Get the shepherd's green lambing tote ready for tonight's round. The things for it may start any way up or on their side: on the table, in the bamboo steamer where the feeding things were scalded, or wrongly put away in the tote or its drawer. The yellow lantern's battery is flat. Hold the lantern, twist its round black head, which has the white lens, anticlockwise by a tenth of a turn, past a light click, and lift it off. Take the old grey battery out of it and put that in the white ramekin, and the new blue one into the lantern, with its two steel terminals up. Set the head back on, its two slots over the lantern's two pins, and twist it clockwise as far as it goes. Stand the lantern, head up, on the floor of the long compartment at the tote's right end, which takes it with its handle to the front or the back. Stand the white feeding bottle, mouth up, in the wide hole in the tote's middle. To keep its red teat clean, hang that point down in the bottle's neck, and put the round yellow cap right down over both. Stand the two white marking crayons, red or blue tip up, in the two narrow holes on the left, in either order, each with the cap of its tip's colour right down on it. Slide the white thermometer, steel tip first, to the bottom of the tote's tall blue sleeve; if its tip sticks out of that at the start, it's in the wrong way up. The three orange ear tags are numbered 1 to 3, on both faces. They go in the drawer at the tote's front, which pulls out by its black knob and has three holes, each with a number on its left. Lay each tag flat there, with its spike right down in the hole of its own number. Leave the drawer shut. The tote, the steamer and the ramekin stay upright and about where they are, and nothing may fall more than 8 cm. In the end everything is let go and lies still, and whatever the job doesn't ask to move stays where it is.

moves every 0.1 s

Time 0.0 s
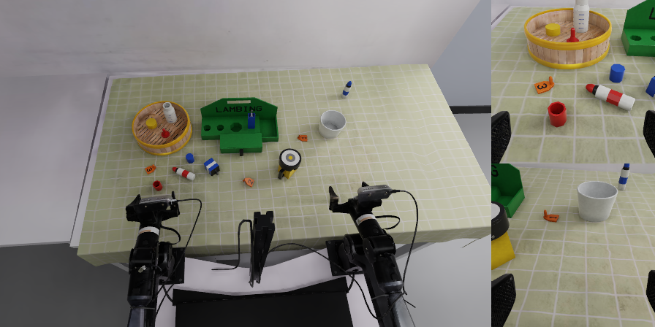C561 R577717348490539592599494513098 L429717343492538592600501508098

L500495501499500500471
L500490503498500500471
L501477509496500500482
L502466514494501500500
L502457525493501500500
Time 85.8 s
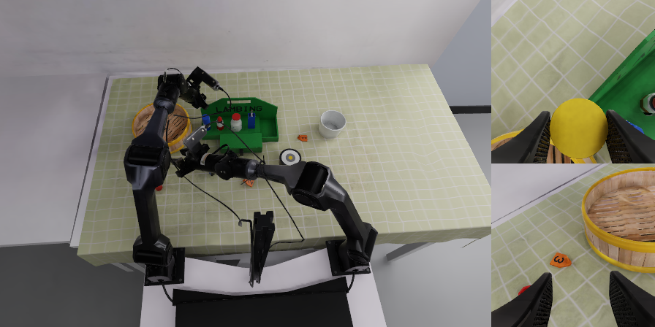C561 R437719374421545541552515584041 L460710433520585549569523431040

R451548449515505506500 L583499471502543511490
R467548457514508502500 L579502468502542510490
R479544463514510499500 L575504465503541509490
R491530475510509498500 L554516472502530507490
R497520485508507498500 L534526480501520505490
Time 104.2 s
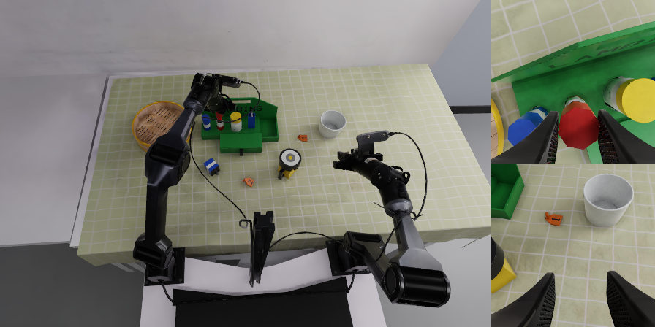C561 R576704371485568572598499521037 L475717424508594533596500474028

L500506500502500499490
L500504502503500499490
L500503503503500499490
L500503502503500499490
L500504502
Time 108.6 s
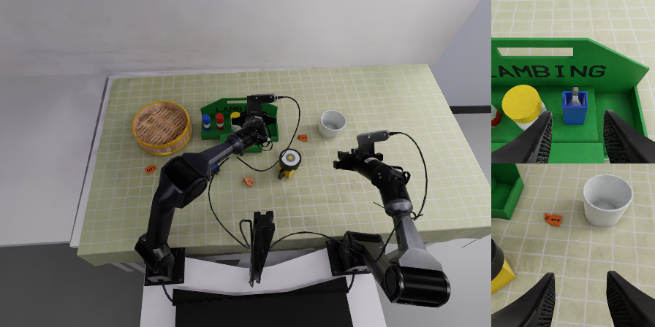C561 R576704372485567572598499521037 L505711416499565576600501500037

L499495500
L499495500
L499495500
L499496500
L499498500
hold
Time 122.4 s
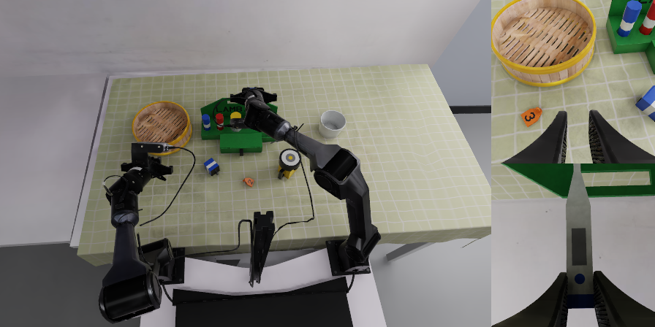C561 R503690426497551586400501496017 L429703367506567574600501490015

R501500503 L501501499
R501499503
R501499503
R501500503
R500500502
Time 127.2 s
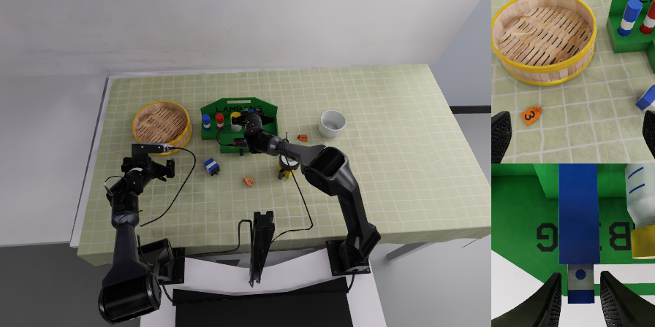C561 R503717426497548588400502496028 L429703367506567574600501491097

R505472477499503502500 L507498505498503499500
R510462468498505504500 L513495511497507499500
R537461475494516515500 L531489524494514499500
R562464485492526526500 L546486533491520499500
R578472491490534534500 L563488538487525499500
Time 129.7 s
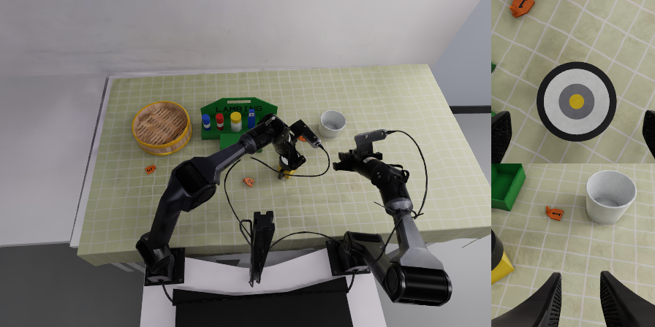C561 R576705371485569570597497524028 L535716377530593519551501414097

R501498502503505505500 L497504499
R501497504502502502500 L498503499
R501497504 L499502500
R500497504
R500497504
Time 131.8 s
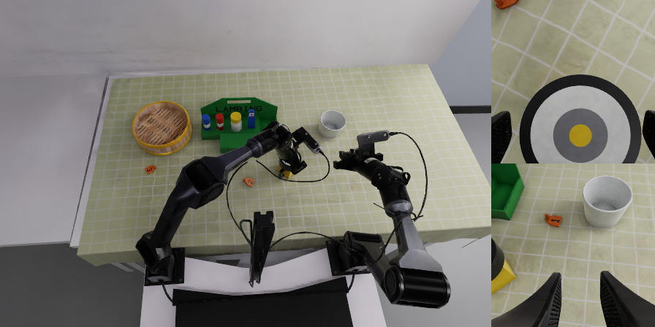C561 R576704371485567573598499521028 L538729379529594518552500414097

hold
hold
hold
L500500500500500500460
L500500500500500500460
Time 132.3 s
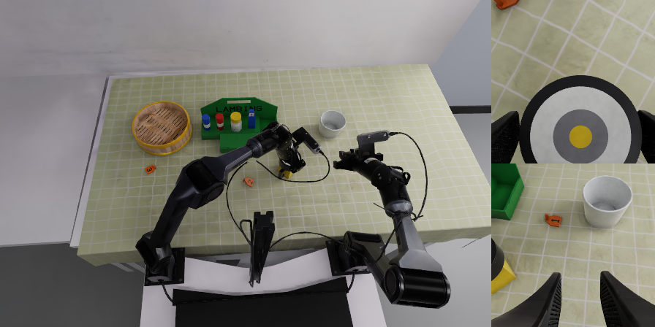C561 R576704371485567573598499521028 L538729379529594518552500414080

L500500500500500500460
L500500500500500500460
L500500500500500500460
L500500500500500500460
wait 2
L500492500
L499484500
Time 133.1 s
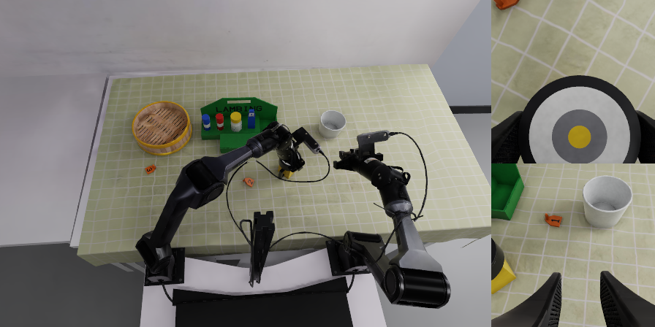C561 R576704371485567573598499521028 L538729379529594518552500414076

L496470496500505501490
L494457492500510502490
L487460483501525502490
L482467474501537502490
L479477465501546500490
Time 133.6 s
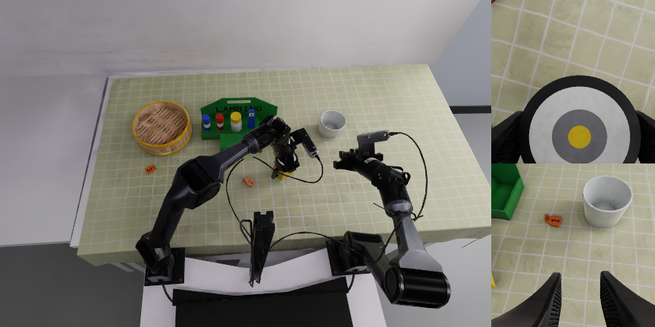C561 R576704371485567573598499521028 L533722373526596508527501404076

L477484460500549500490
L478488458500549497490
L479490458500549494490
L483497465500541492490
L488504472500533492490
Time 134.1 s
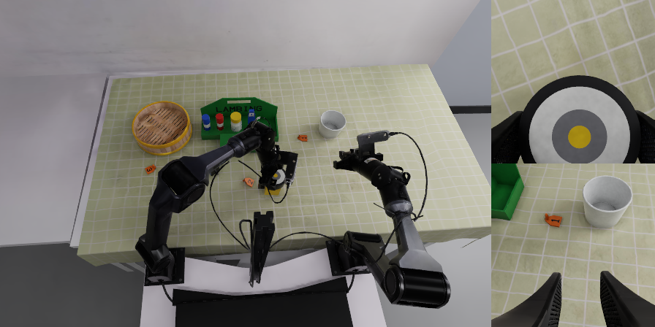C561 R576704371485567573598499521028 L522724357525596487465496407076

L496510484501519493490
L502512494502509494490
L505506500502503494490
L505503502501501495490
L504502501
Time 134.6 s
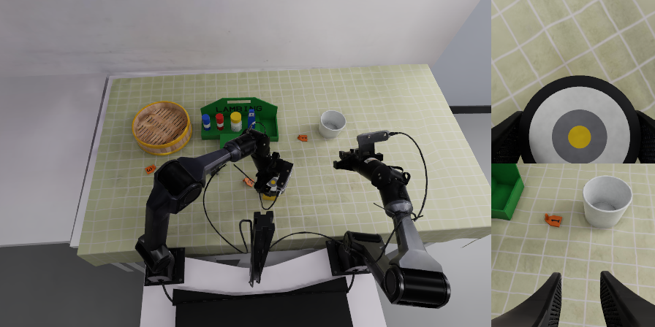C561 R576704371485567573598499521028 L522729354529595485454500411076

L502502500
L502501499
L502502499
L502502499
L502501499
L501501499
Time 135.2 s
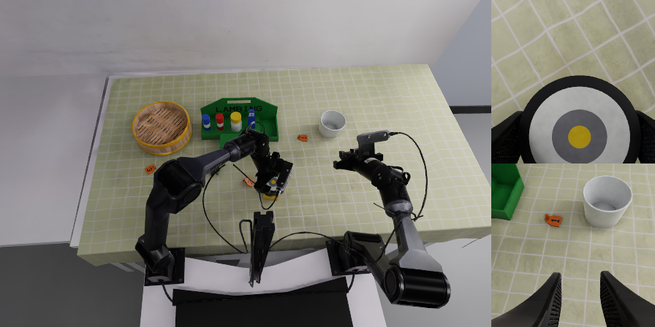C561 R576704371485567573598499521028 L522729354530594485454500411076

L501501499
hold
R509502502500503498540 L501501499500500500514
R517504504500505496540 L501501499500500500505
R541509507500512490536
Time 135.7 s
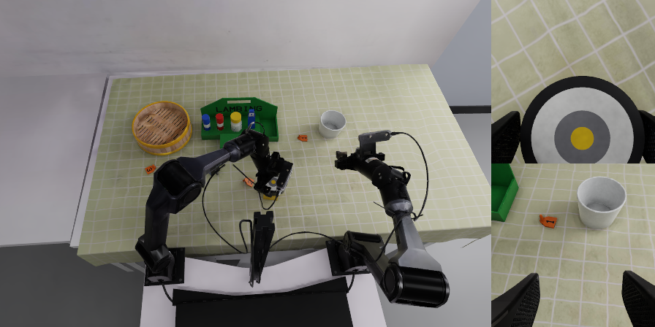C561 R579704372489567574598497518066 L522729355531594485454501411082

R561513509500517484517
R579514507501520479506 L499500498
R587514503501521476500 L499500498
R591512498501518473500 L499500498
R591510495501516472500
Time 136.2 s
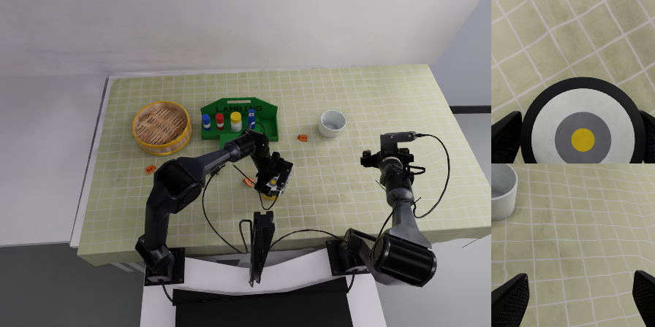C561 R608709376525564573595471493077 L523729355531594485454501411081

R583512493502508474500
R573516491502502476500
R547526490503492487500
R523534491504484496500
R483542494505475510500
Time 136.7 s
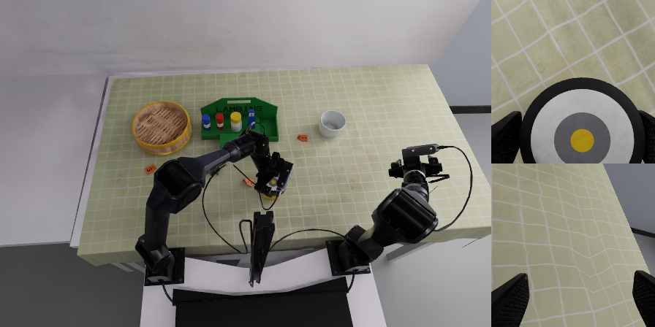C561 R638718372542551575584446490077 L522729355531594485454501411081

R456545497506470520500
R429536511504466522500
R414527522502465520500
R407519525500466515500
R404516522498466513500
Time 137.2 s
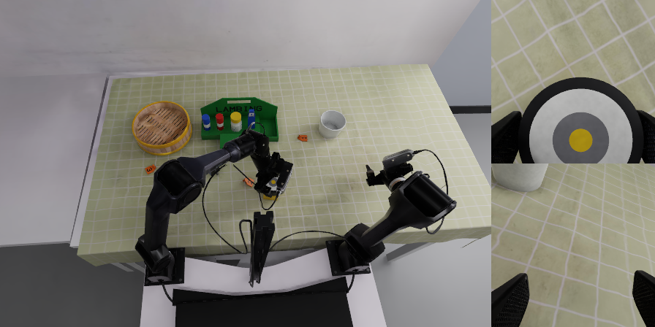C561 R611730378493553585590466529077 L522729354531594485454501411081

R403515513496467511500
R403515505495467511500
R403514494494467511500
R404514486494467511500
R406512475493466510500
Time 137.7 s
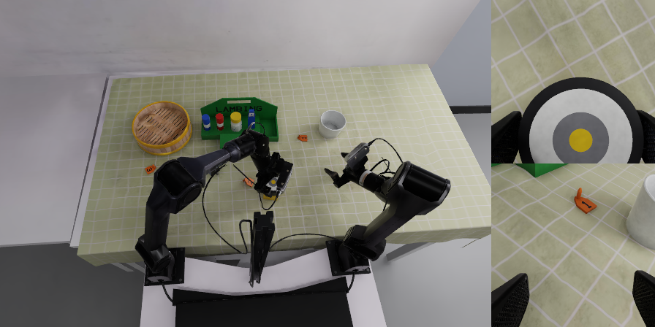C561 R573735379449553568570480568077 L522729354531594485454501411081

R407511467492466510500
R412510456491466509500
R416509449490466509500
R430508447491470507500
R442506448491474506500
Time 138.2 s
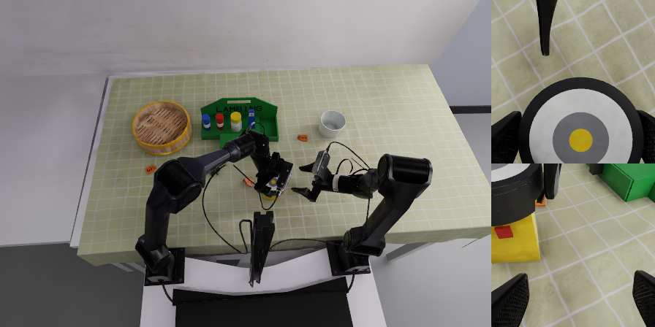C561 R541739364421551532534493594077 L522729354531594485454501411081

R461504459493481504500
R474503468494486503500
R486502479495492502500
R493502486496496501500
R496501490497498501500
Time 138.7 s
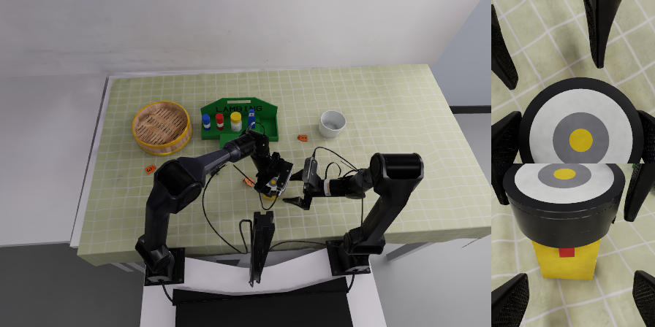C561 R533739356416550519520497598077 L522729354531594485454501411081

R498501491497499501500
R498501491497499501500
R498502492497499501500
R498501493
R499501495
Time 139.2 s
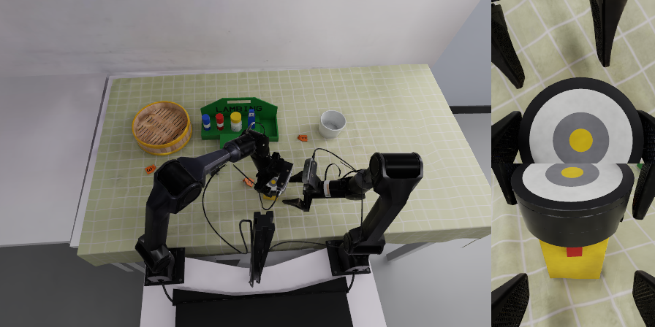C561 R532740354415550517520500598077 L522729354531594485454501411081

R499500497
hold
hold
hold
R498501501
R495502502
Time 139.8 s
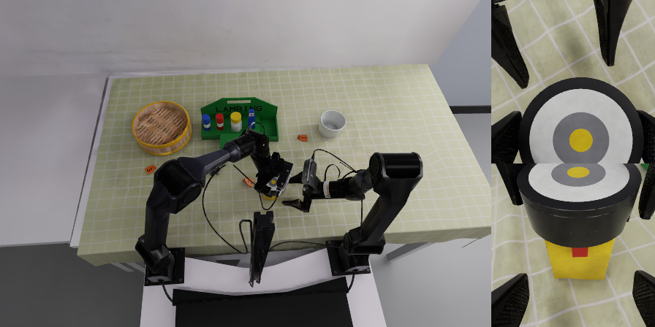C561 R532740353415550516519501598077 L522729354531594485454501411081

R493504503
R491505505501500500500
R491505507
R491505509
R491504510503500500500
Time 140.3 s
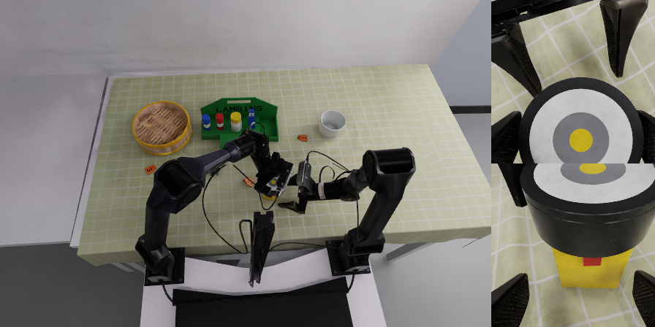C561 R528742352415550513517502599077 L522729354531594485454501411081

R490504510503500500500
R490504510503501500500
R489505510503501500500
R489505510503501500500
R489505510
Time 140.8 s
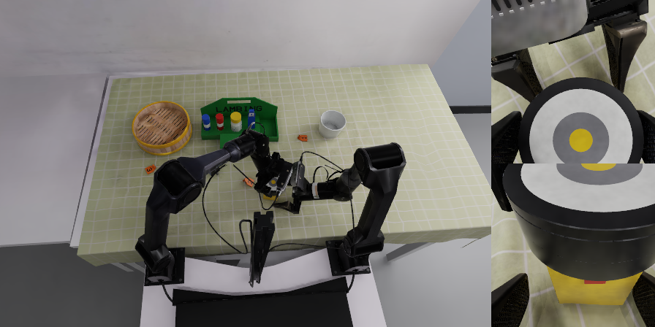C561 R523745353415550513516502599077 L522729354531594485454501411081

R490504510
R491504510
R494502509
R497500508
R499499507
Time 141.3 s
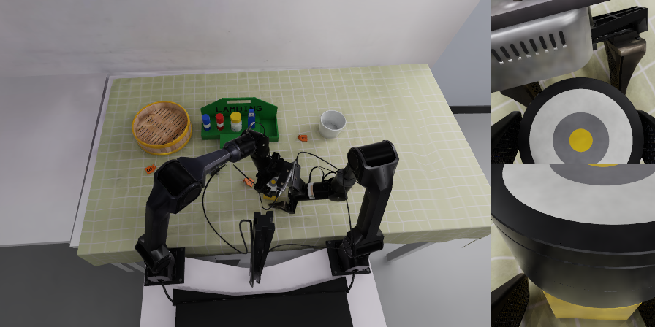C561 R521746354415550513516502599077 L522729354531594485454501411081

R500499507
R500499507
R500499507
R500499506
R500499504
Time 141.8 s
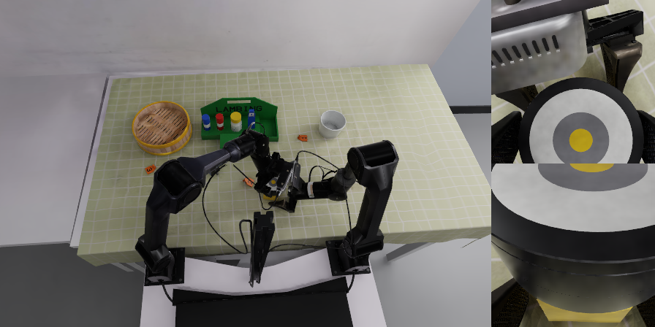C561 R521746355415550514517500599077 L522729354531594485454501411081

hold
hold
hold
hold
R500500500500500500460 L500500500500500500460
R500500500500500500460 L500500500500500500460
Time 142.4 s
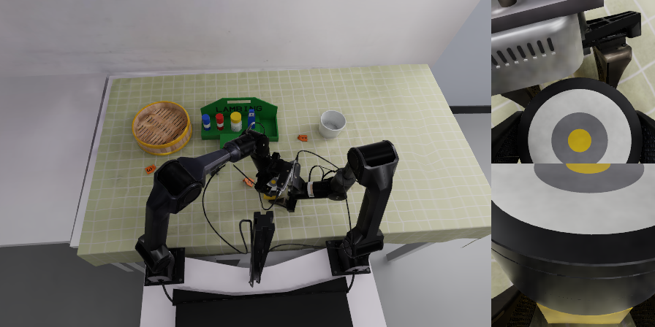C561 R521746356415550515517500599057 L522729354530594485454500411076

R500500500500500500460 L500500501500500500460
R500500499500500500460 L501500501500499500460
R500500498500500500460 L501500501500499500460
R500500499500500500460
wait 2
L501499501500496500490
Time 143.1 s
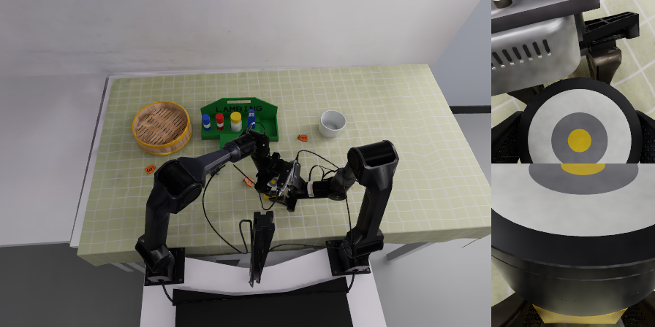C561 R521746356415550515517499598050 L522729354530594485454500411076

L501499500501493500490
L501499501500483500490
L501499501500475499490
L501499502499468499490
L501499502499466498490
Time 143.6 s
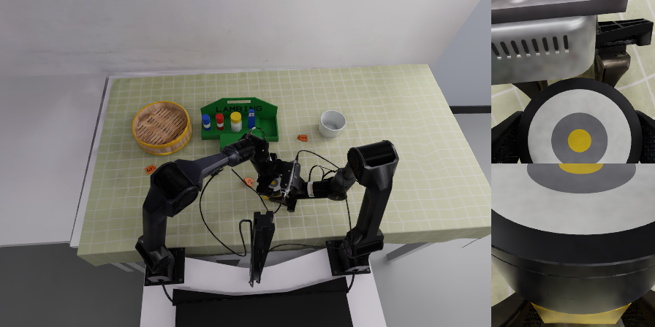C561 R521746356415550515516498599050 L522729354531595492471502404076

L502499504498462498490
L502500505497461497490
R501501501497502500490 L502500506497466497490
R502501503496504500490 L503500507495467495490
R502501504495505500490 L503500509494470495490
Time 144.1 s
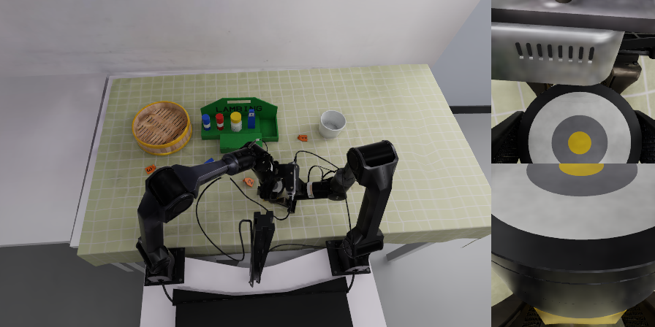C561 R520746354414549513512494599050 L523729352530595502490506401076

R502501504495505500490 L503500510494473495490
R502501504495505500490 L502500509495477495490
R502501504495505500490 L502500509495479495490
R502501504497504500490 L502500508496482496490
R501500502 L501500505499492497490
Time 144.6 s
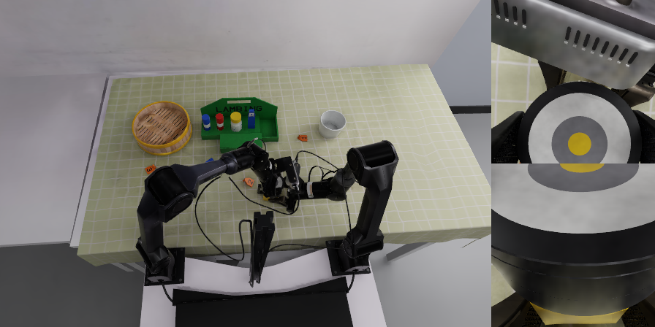C561 R520746355415550515518502598050 L523729355533594505513501401076

hold
R501501500503498499490
R501501500503497499490
R500501499503498499490
R500501499502498499490
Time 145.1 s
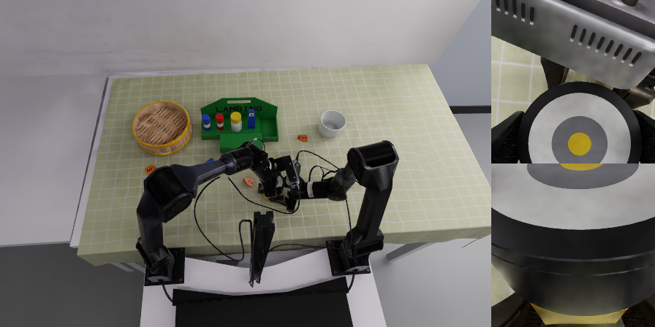C561 R520746356415550515518501598050 L523729356534594506515501401076

hold
hold
hold
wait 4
L499493500
L499485500
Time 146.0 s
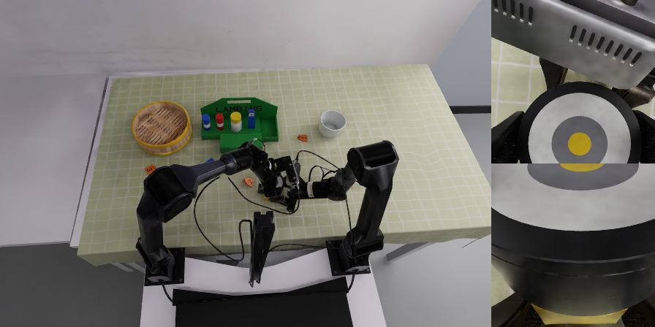C561 R520746356415550515518500598050 L523729355534594505514501401076

L498470500
L497455501
L472453508500493499490
L447458514500486497490
L427470518501479495490
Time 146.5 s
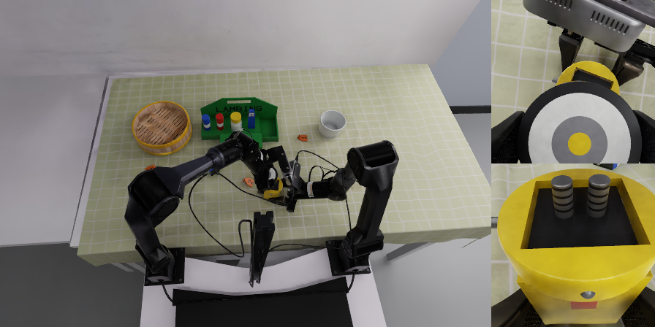C561 R520746356415550515518500598050 L513716358534594508521500402076

L418480518501475494490
L420482521503471491490
L424479528506469487490
L425477530509466486490
L424476529512464486490
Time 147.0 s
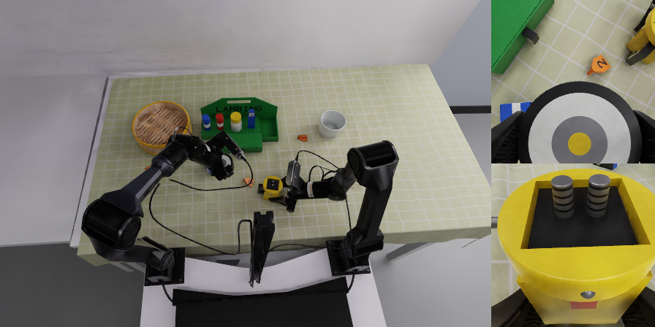C561 R520746356415550515518500598050 L478711366536589527560500420076

L422478522514463487490
L420480516515462488490
L420482507516461489490
L419483501517460491490
L429486495516464494490
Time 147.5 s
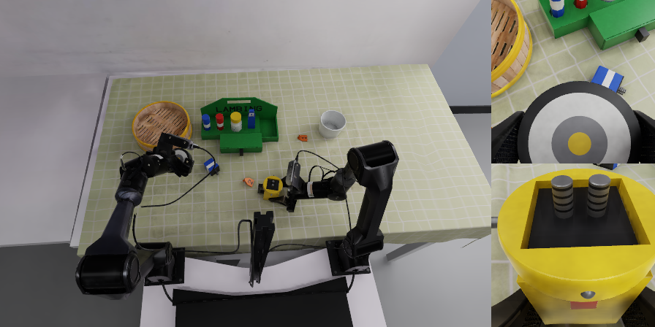C561 R520746356415550515518500598050 L444707369523577560593501464076

L439488493515469496490
L458489494512478497490
L472490496510484498490
L485490499507491499490
L493491501505496500490
